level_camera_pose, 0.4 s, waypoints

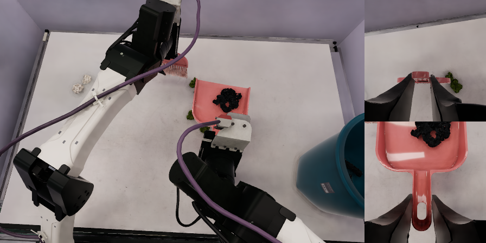R 83 539 138, 14 50 86, 98 3 -18, 25. L -36 531 425, 18 51 84, 98 0 -21, 21. Camera 763, 0 94 34, 100 -1 0
R521635285514550586598503482025 L491633356518551584598500479021

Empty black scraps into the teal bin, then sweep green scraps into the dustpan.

R535625278512553584599501485000 L505635355506534594600500493000
